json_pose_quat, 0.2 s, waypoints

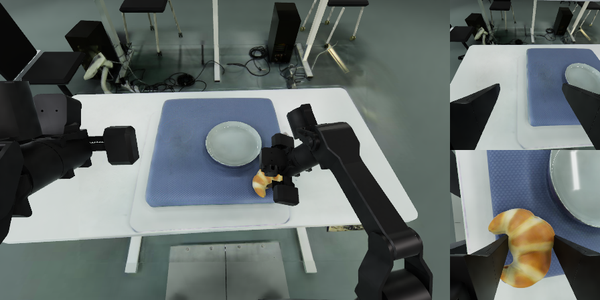R 366 -129 85, 16 36 -92, 99 -10 13, 56. L 350 242 293, 80 -2 -60, -1 -100 3, 86. Camera 87 12 617, 57 -2 -82, -3 -100 1
{"right": {"position": [0.366, -0.129, 0.085], "rotation": [0.081, -0.719, -0.665, -0.184], "gripper": 0.056}, "left": {"position": [0.350, 0.242, 0.293], "rotation": [0.014, 0.896, 0.002, 0.444], "gripper": 0.086}}

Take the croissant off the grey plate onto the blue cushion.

{"right": {"rotation": [0.078, -0.719, -0.665, -0.186], "gripper": 0.079}, "left": {"gripper": 0.046}}
